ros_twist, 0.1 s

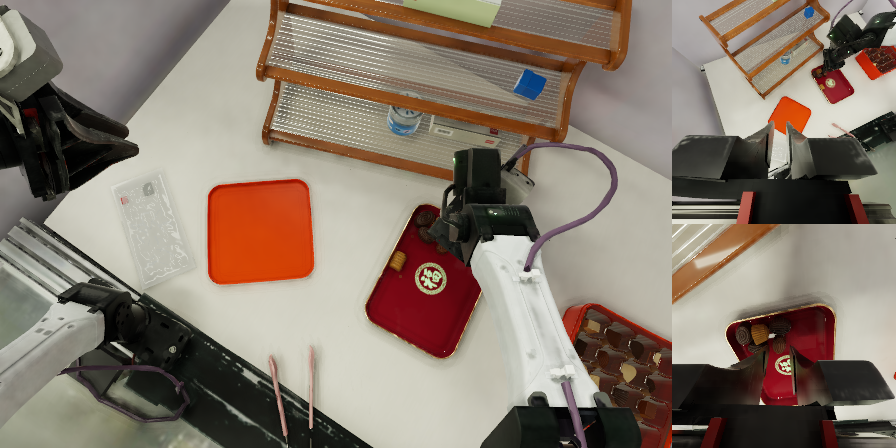R 410 -82 41, 37 -5 -93, -15 -99 0, 31. L 207 283 372, 80 -36 -48, -40 -92 1, 20. Camera 150 -1 762, 24 14 -96, 53 -85 1

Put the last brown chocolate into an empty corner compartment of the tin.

right_twist: {linear: {x: 0.000, y: 0.000, z: 0.000}, angular: {x: 0.00, y: 0.00, z: 0.00}}
right_gripper: {position: 0.032}
left_twist: {linear: {x: 0.000, y: 0.000, z: 0.000}, angular: {x: 0.00, y: 0.00, z: 0.00}}
left_gripper: {position: 0.020}
